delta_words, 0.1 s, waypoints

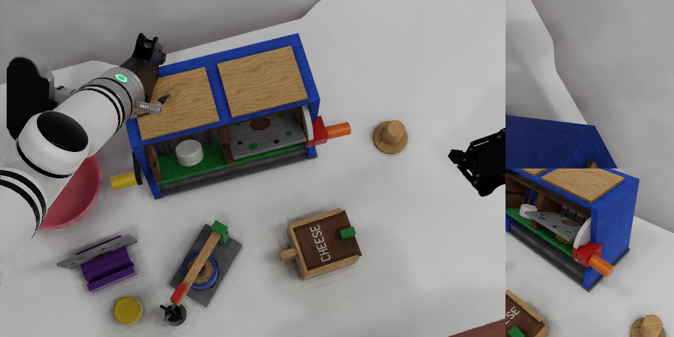R 269 774 252, -57 74 36, 54 0 84, 0. L -128 754 387, 18 72 67, 19 -69 69, 0. Camera 947, 0 96 29, 100 0 0

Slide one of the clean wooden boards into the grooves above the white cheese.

R left 1 away 1 tipaway 0 L down 1 tipaway 0
